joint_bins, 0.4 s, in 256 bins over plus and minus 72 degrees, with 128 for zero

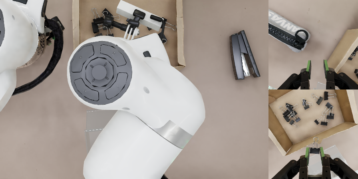R joints 36 9 11 -114 -9 125 75, 417 12 114, 8 -3 -100, -35 -94 0, 25. L joints -39 -5 10 -130 10 129 -64, 474 180 124, 12 6 -99, 54 -84 1, 35. Camera 362 -8 805, 3 -1 -100, 0 -100 1

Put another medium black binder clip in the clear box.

133 104 135 91 137 144 92 0 124 164 124 173 113 114 90 110
